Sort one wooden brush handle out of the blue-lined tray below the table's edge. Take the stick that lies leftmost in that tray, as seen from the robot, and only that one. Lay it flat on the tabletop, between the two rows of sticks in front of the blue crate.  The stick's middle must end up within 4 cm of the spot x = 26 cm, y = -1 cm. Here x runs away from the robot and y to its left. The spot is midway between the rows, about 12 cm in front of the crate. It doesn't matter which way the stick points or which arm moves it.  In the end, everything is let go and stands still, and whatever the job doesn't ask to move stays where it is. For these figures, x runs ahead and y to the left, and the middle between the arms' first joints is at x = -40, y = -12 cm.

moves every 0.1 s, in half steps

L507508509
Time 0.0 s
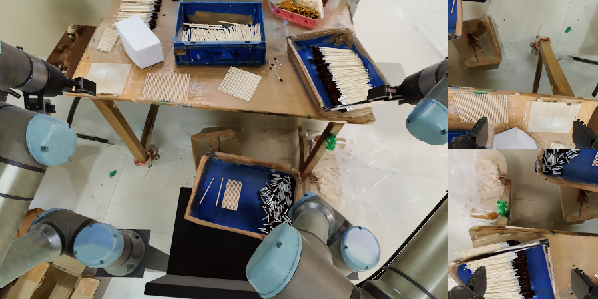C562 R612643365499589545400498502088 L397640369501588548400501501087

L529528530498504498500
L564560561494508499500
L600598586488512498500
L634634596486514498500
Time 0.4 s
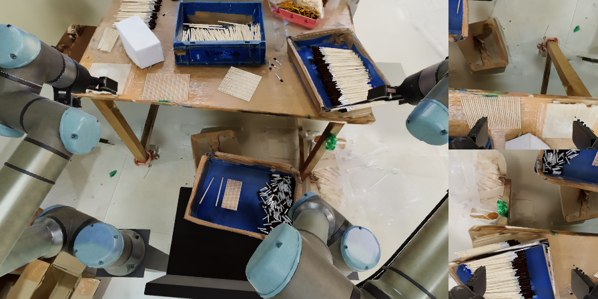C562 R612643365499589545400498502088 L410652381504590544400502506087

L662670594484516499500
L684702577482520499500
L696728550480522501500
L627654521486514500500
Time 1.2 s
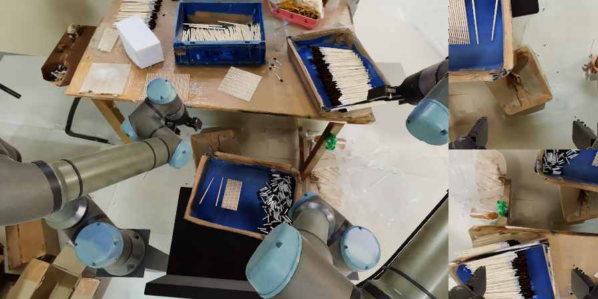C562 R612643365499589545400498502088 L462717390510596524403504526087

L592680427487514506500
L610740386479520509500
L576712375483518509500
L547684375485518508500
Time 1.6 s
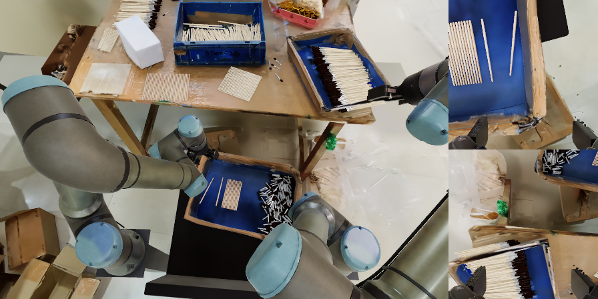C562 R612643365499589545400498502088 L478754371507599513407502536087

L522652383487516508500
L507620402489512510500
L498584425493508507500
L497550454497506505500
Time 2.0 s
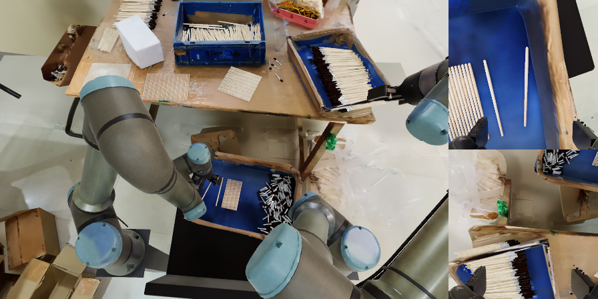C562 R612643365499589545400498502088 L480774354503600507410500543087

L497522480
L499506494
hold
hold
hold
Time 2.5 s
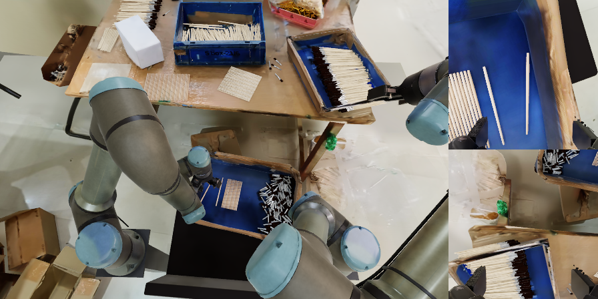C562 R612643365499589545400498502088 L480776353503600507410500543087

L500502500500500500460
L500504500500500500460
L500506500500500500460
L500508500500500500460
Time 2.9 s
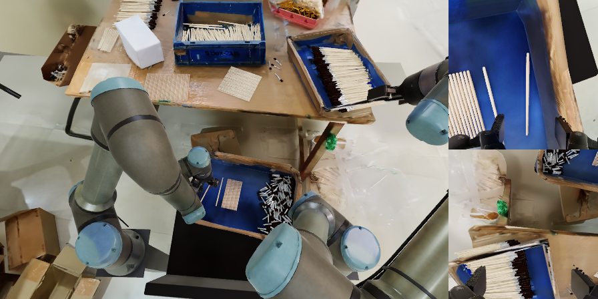C562 R612643365499589545400498502088 L480777353503600507410500543050

L500504500500500500464
L502502500500500500474
L502500500500500500489
hold
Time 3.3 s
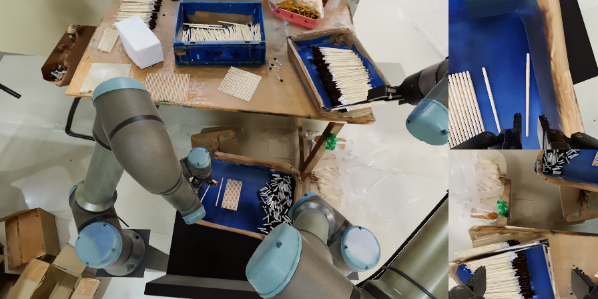C562 R612643365499589545400498502088 L480777352503600507410500544019

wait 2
L503528504499498508500
L507592507502498526500
L504650510507498543500
L499642504508500541500
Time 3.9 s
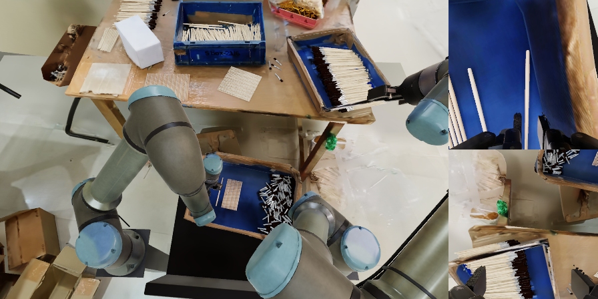C562 R612643365499589545400498502088 L481794354486599509411484542019

L494576501504500524500
L498522498501500506500
L500500500
hold
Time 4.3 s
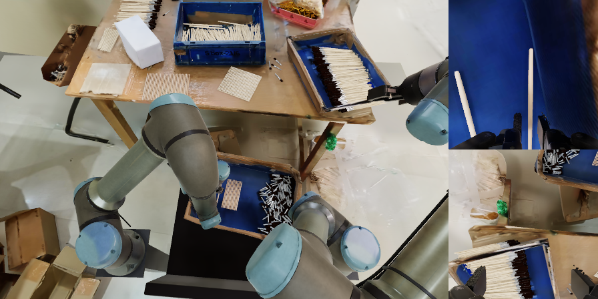C562 R612643365499589545400498502088 L481800354480597510412478542019

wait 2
L498502500
L498504500
L498506500
L498504500
hold
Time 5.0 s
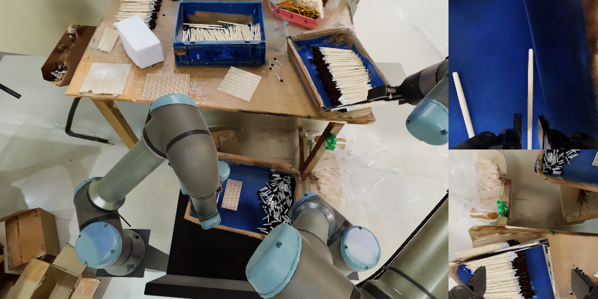C562 R612643365499589545400498502088 L480801354480597510412478542019

hold
hold
L500502502500500500488
L500502500500500500488
L500502500500500500489
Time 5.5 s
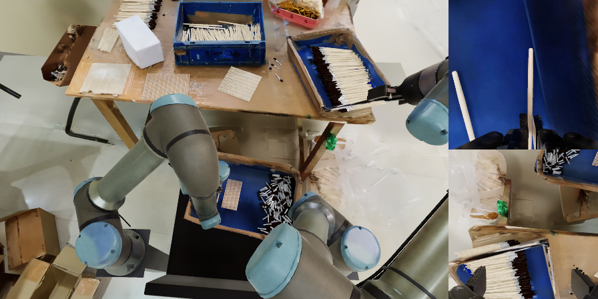C562 R612643365499589545400498502088 L480801354480597510412478542008

hold
hold
hold
hold
L500502500
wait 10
L502502500
hold
hold
hold
hold
hold
hold
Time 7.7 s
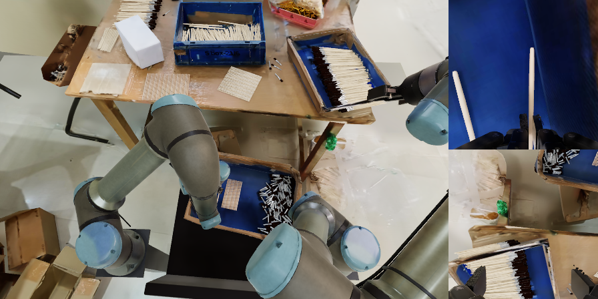C562 R612643365499589545400498502088 L480802354480597510412478542008

L500502500
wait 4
L500500500500500500492
L500500500500500500492
L500500500500500500492
hold
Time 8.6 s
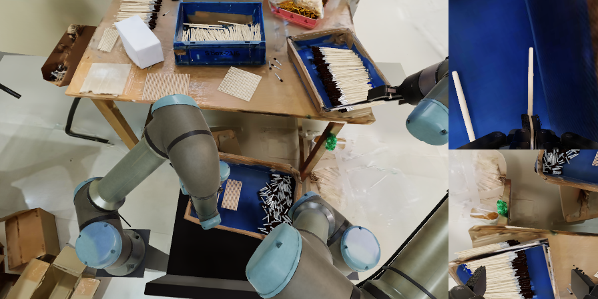C562 R612643365499589545400498502088 L480802354480597510412478542004

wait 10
L500488500
L500476500
L500446502
L503424504
L504394512
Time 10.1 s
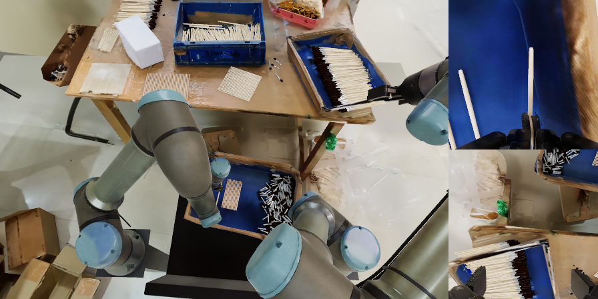C562 R612643365499589545400498502088 L480792354480597510412477542004

L504382516
L503372522
L502374524500498498496
L501374532499492496496
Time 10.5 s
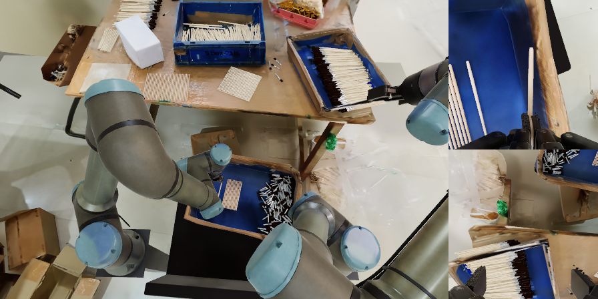C562 R612643365499589545400498502088 L481770358480597509412478541004

L502376536499488494496
L500378540499484492496
L499378543498484490496
L499380549498480488496
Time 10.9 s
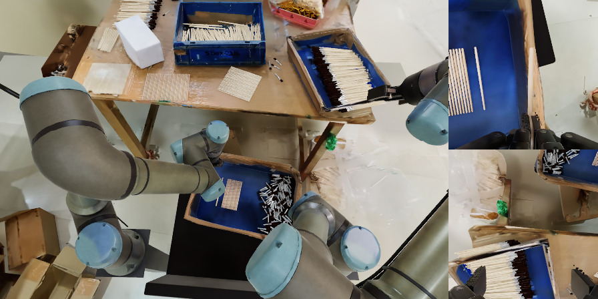C562 R612643365499589545400498502088 L481748365484598507407482533004

L500380551496478488496
L499382557496476488496
L499384559496476488496
L498388563498478488496
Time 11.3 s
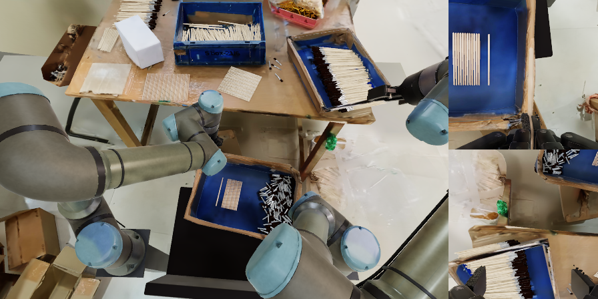C562 R612643365499589545400498502088 L481727375490599503402490520004

L498388565498478488496
L496392567498480488496
L497392571498480488496
L498396575498484490496
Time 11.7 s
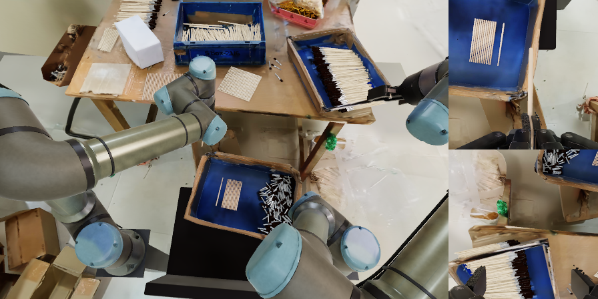C562 R612643365499589545400498502088 L480708387497600500400497507004

L498396577499486492496
L497412571499492496496
L498424563
L498458537
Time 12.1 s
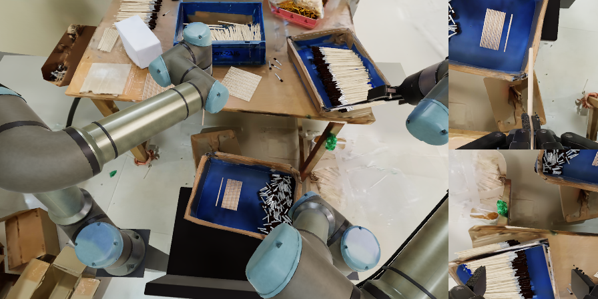C562 R612643365499589545400498502088 L480692399500600500400500502004

L499482516
hold
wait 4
L504506524
L509524582
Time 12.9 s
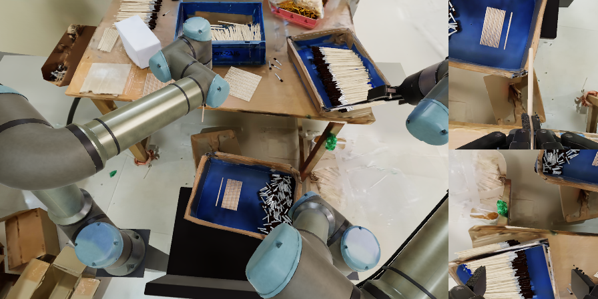C562 R612643365499589545400498502088 L480692403500600500400500502004

L508550657
L499578701
L486590695
L481572637
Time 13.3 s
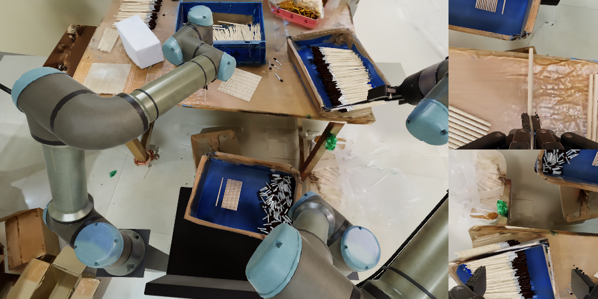C562 R612643365499589545400498502088 L479705435500600500400500502004

L488538567
L497510517
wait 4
L502504500
L502506500
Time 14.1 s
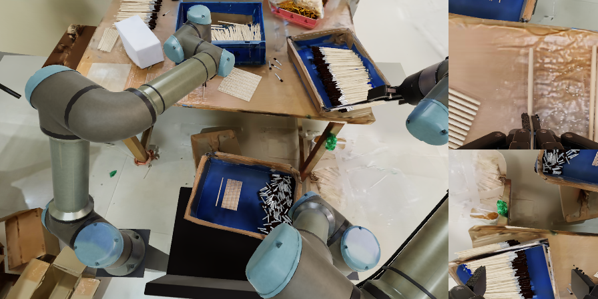C562 R612643365499589545400498502088 L478708440500600500400500502004

L502506500
L500506498
L500506498
L500506498
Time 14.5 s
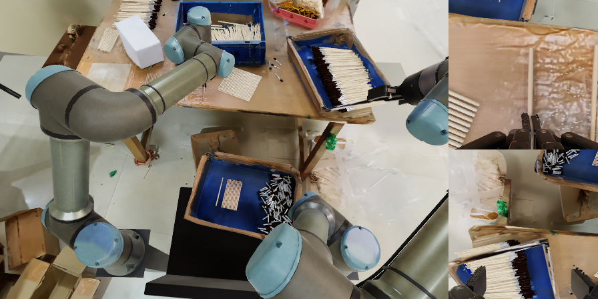C562 R612643365499589545400498502088 L478709440500600500400500502004

hold
L500504500
L500504500
L500504500
L500504500
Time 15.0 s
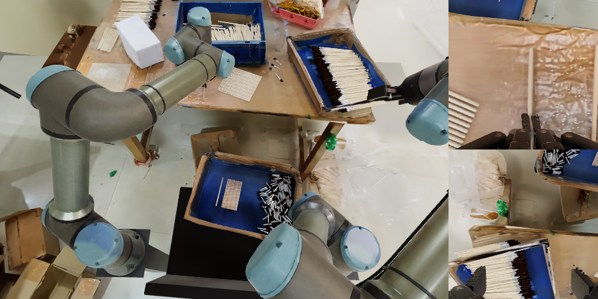C562 R612643365499589545400498502088 L478710440500600500400500502004

L500504500
L500500500
hold
L500498500
hold
L500498500500500500526
L500498500500500500526
L500496500500500500526
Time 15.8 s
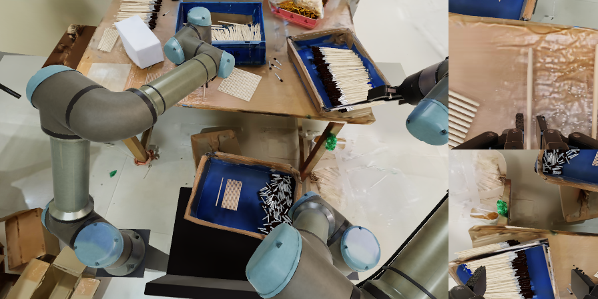C562 R612643365499589545400498502088 L478710440500600500400500502021

L500494500500500500514
L500484500
L500472500
L500444500
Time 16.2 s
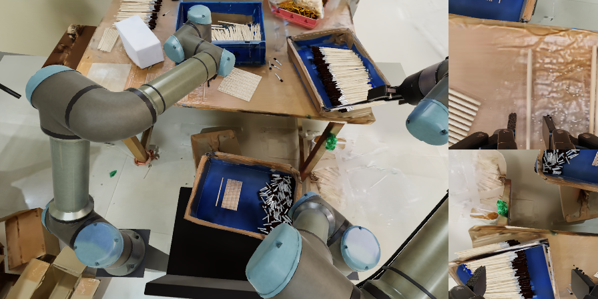C562 R612643365499589545400498502088 L478707440499600500400499502030

L500422500
L500408500
L500406500
L500424500
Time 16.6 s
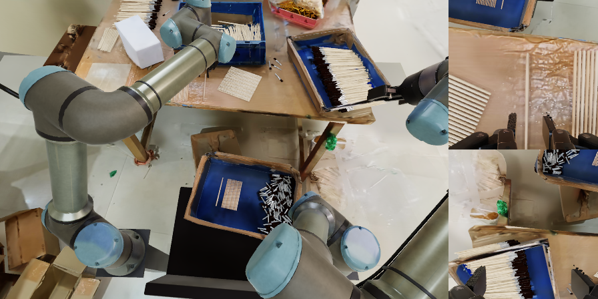C562 R612643365499589545400498502088 L478693440499600500400499502030

L500440500
L500470500
L500482500
L500494500
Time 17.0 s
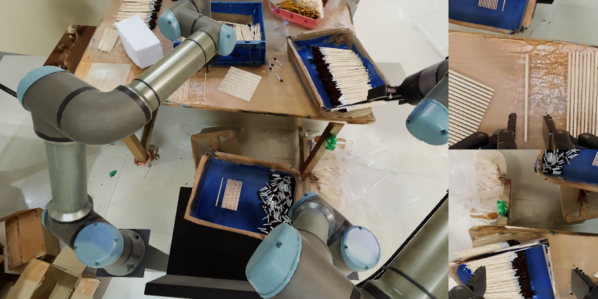C562 R612643365499589545400498502088 L479688440499600500400499502030

L500494500
L500494500
L500494500
L500494500
L500496500
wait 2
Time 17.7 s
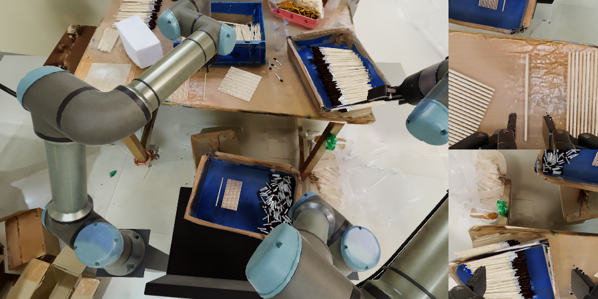C562 R612643365499589545400498502088 L479687440500600500400500502030

hold
hold
hold
hold
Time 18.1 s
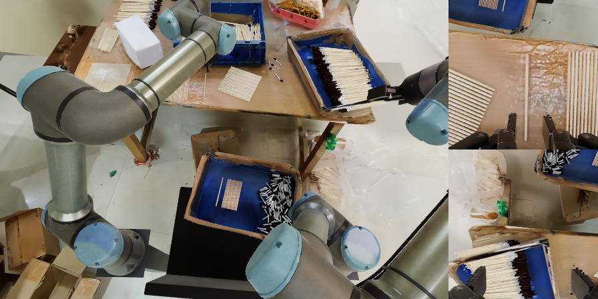C562 R612643365499589545400498502088 L479687440500600500400500502030

hold
hold
hold
hold
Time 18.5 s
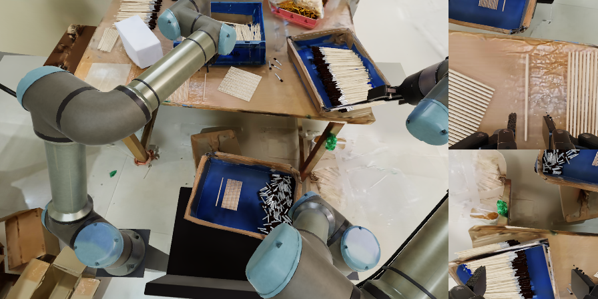C562 R612643365499589545400498502088 L479687440500600500400500502030

hold
hold
hold
hold
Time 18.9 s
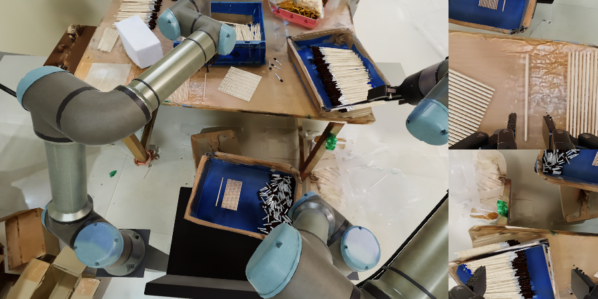C562 R612643365499589545400498502088 L479687440500600500400500502030

done
